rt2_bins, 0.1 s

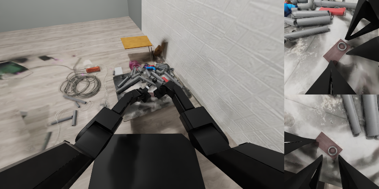R 583 -98 37, 26 22 -94, 60 -80 -2, 41. L 587 -29 24, 45 -54 -71, -76 -65 1, 0. Base. Camera 219 24 640, 52 -1 -86, -1 -100 0

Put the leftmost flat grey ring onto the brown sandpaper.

0 127 118 137 127 128 127 149 125 131 139 127 128 128 255 128 128 128
